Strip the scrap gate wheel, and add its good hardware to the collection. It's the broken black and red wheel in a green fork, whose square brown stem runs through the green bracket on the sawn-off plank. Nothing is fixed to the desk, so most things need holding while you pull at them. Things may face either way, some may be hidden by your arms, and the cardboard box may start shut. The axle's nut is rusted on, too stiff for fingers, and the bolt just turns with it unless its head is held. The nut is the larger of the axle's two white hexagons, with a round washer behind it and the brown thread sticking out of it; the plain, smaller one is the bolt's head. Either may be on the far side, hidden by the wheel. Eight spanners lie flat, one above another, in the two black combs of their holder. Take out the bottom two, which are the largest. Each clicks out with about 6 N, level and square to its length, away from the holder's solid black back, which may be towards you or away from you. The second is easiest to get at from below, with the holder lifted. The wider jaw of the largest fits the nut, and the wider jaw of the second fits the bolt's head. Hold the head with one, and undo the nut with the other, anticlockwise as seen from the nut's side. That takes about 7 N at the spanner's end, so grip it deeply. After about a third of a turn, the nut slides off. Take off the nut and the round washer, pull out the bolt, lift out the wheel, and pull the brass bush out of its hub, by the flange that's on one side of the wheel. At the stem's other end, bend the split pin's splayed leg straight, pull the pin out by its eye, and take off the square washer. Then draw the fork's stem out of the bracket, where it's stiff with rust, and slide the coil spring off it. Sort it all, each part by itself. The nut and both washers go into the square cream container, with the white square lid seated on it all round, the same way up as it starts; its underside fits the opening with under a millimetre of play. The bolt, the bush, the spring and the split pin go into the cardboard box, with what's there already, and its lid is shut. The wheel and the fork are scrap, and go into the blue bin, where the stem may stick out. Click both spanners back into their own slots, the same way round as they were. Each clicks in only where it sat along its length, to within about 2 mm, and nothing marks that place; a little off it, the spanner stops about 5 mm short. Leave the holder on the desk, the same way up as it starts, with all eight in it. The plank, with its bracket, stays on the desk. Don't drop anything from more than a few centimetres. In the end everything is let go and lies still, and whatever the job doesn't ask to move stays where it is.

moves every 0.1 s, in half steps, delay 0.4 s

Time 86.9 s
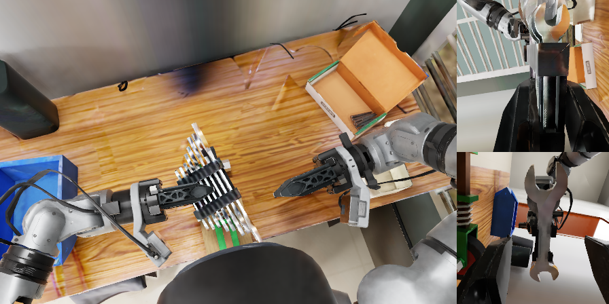C572 R520634275407507463500402482059e577594274 L496632277597505523491598517019e433621232

hold
hold
R488500497
R479500492
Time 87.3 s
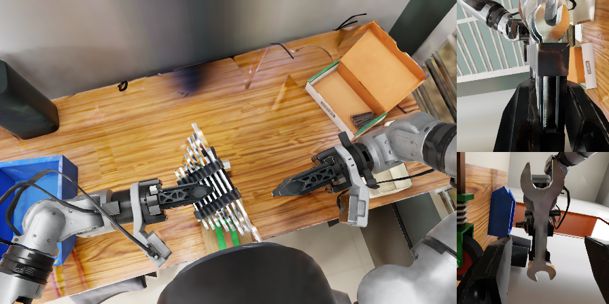C572 R519633275407505464502402482059e576594274 L496632277597505523491598517019e433621232

R472502490
R473502491
R475504491
R477504492
R480502490
